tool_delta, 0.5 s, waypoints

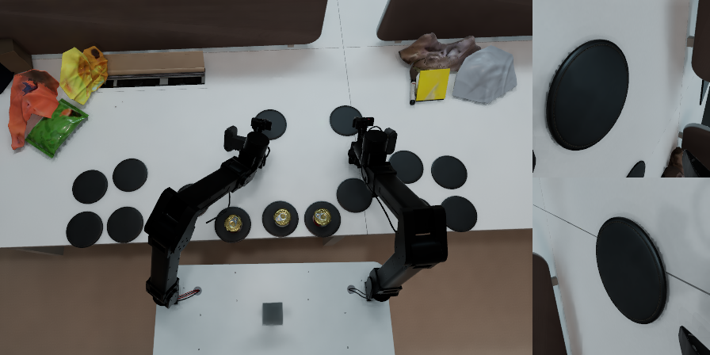R 265 1029 472, -7 57 82, 4 82 -57, 87. L -23 1030 468, 21 58 79, 15 -82 56, 88. Camera 1098, -1 95 30, 100 1 0

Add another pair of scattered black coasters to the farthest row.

R566501466487514537492 L617494461511517458491
